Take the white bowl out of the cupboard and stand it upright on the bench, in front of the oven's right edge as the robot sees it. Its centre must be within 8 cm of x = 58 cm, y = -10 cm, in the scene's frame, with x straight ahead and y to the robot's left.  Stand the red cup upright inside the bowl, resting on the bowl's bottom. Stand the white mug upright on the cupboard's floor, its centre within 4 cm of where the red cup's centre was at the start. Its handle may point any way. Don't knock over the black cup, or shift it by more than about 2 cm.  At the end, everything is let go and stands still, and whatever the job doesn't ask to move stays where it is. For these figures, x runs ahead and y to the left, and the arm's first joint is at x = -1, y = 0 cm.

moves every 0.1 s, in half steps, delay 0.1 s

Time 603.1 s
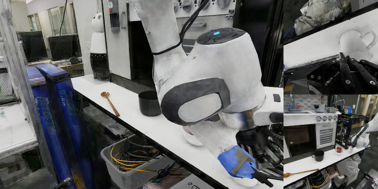C522 R569585335545588515472498596007e469450304

R495408503
R491414503
R486438504
R483458501
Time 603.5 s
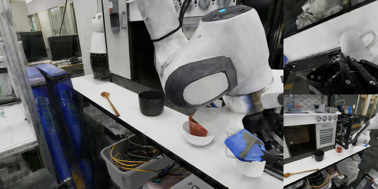C522 R571575335546588514471499596007e463447305

R481474500
R482480498
R481480500
R483480501
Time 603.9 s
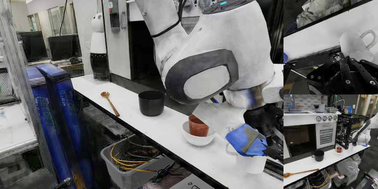C522 R571575335545588514471499596007e461446305

R485480501
R487482500
R492488499
R496496499
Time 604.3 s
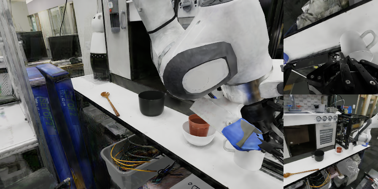C522 R569572335545588515472498596007e458445304

hold
R503506499
R504506499
R506504500
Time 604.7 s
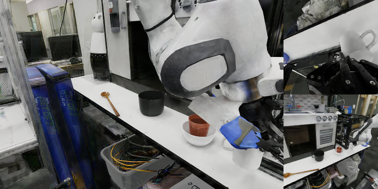C522 R568572335545588515472498596007e457444304

R506504500
R506504500
R506504500
R506504500
R506504500
R506502500
R508500501
R506498500
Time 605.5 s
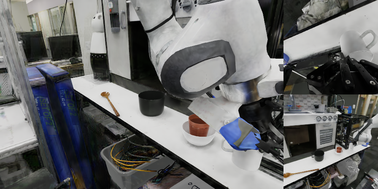C522 R568572335544589514472498596007e458445304

R506498500
hold
hold
hold
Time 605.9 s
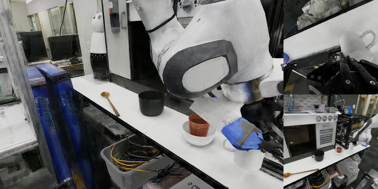C522 R569572335544588514472498596007e458445304

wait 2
R489490515
R480480529
R467466550
R454454563
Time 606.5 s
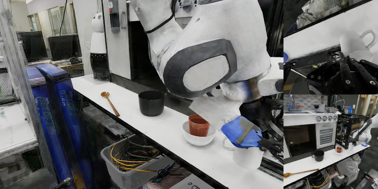C522 R569571337545588514471499596007e457445305

R442448569
R432448566503504505493
R429450563503504505493
R430454559503506505493
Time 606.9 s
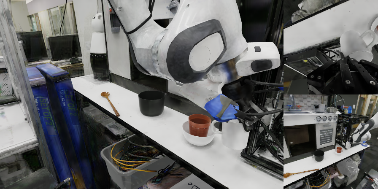C522 R563564350546587515469500595007e452443305

R430458559503506505493
R432462560501506504493
R434466561501506504493
R435468565501504504493
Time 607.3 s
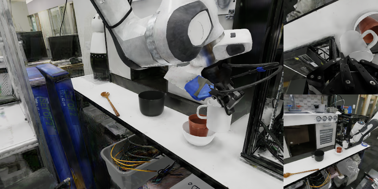C522 R557560360546587516469499595007e447441303

R438470568501504504493
R442470569
R446472571
R449474572
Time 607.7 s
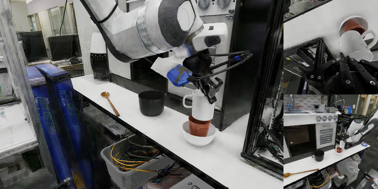C522 R549556372545588517469498595007e443440303

R451478572
R453482573
R455486574
R457490574
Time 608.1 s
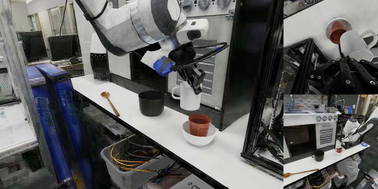C522 R541553386544588517468497595007e442440305

R460494577
R462500578
R465504581496504501493
R467506582496504501493
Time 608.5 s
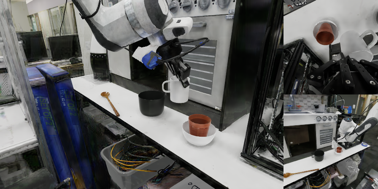C522 R535552396544588518468497595007e442441308

R467508582496506501493
R469508582496508499493
R469508582496508499493
R469506582498508499493
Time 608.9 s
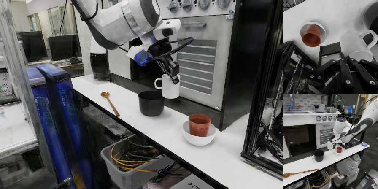C522 R528553411544588517468497595007e444442314

R469506582498508499493
R469506582496508499493
R468506584496508499493
R470506585496508499493
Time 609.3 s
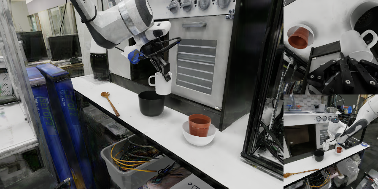C522 R523554424543588517469497595007e445445321

R472506588497510497493
R474506586497510497493
R475506589497510497493
R477506589497510497493
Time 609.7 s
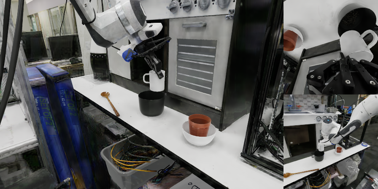C522 R517555437543589517471497596007e447448328

R481506591497512497493
R483506591497512497493
R488508595497514497493
R490508596496514499493
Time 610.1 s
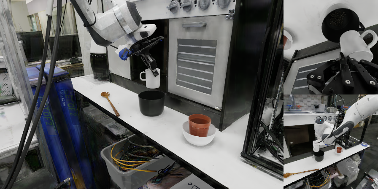C522 R514556448544588515473497596007e448453336

R500508599496518499493
R505510601498520499493
R519510599498520499493
R530512596497520501493
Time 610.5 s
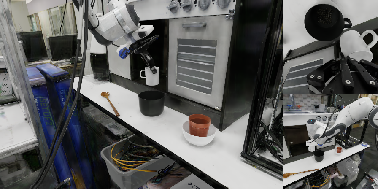C522 R514557461546588512478498598007e450461346

R537514588497518501493
R537514579499516502493
R530514569498512499493
R519520552498508499493
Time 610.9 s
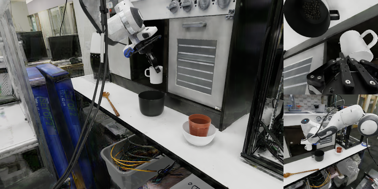C522 R520559472546588509485497599007e453472355

R507524536498506499493
R498526525
R493520517
R492514512
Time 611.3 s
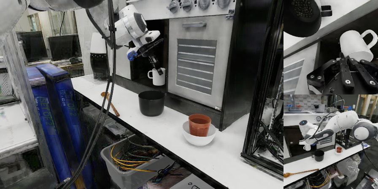C522 R523563477546588509487497599007e455481360

R489510507
R488510505
R489506503
R489504503
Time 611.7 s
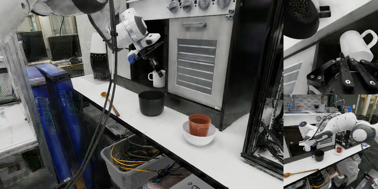C522 R524566478546588508487497599007e456483361

R489504503
R487506502
R487506502
R487506502
R487506502
R487506502
R487506502
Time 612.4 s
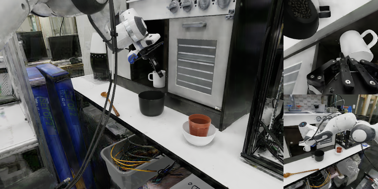C522 R523566478547588508488497599007e455483361

R489506501497502501527
R492506498497502501527
R497506497497502501527
R505500497500502500517
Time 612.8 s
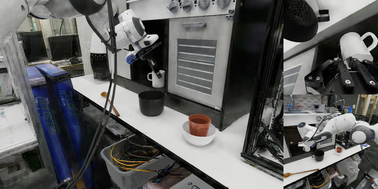C522 R521568478546588507488498599021e454484362

R507490498500502500508
R506488500
R502490501
R500496500
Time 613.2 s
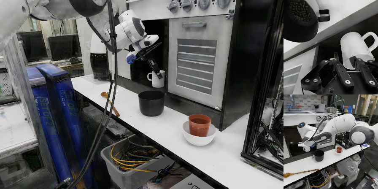C522 R522567478547588506489499599034e454485363

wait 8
R494484498
R490468497
R484444497
R479422493
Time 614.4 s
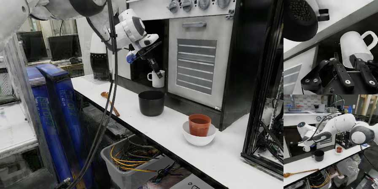C522 R522566478547588506490498599034e454484362

R469412486
R459410478
R447422464
R438436451
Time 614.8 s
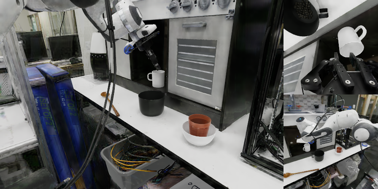C522 R519555479547588507490497599034e452479360

R435448441
R435454435
R448464439
R460472447
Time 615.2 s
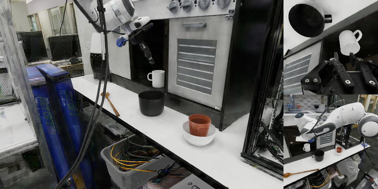C522 R511547474546589507488498599034e448470355

R476482458
R486490470
R492496479
R494496486
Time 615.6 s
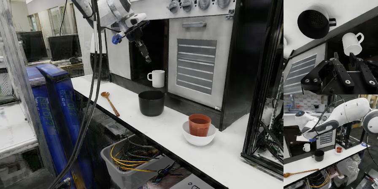C522 R507545470546589506488499599034e446465352

R495496488
R495492490
R496492492
R497492495
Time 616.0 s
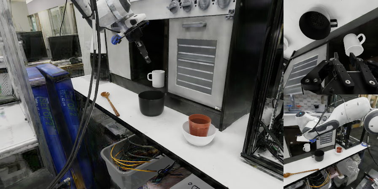C522 R507545469545589506489499599034e446465351

R501496498
hold
R506500502
R506500502
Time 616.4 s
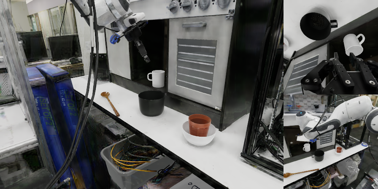C522 R506544468545589506489498599034e445463350

R505500504
R503500503
R503500503
hold
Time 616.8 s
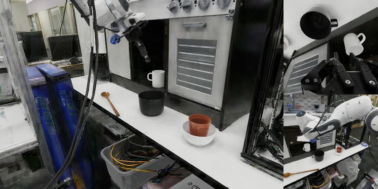C522 R506544468546588506489499599034e445463350

hold
hold
hold
hold
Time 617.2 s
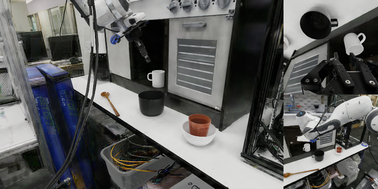C522 R507544468546588506489499599034e445463350

hold
hold
hold
hold
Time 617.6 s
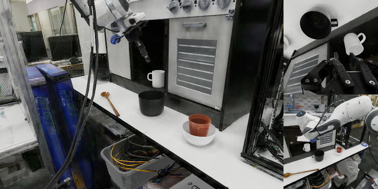C522 R507544468546588506489499599034e445463350

hold
hold
hold
hold
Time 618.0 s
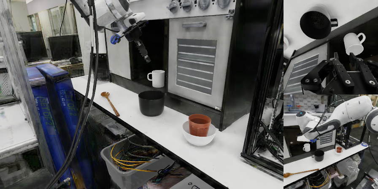C522 R507544468546588506489499599034e445463350

done
